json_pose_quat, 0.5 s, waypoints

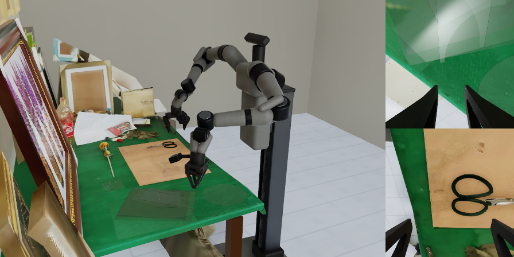R 327 -236 100, -1 -6 -100, 100 6 -2, 85. L 447 397 110, 8 2 -100, -64 -77 -7, 29. Camera 901 1644 821, -31 -89 -34, -94 33 0
{"right": {"position": [0.327, -0.236, 0.100], "rotation": [0.016, 0.684, 0.729, -0.026], "gripper": 0.085}, "left": {"position": [0.447, 0.397, 0.110], "rotation": [0.024, -0.940, 0.339, -0.032], "gripper": 0.029}}

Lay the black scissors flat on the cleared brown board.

{"done": true}
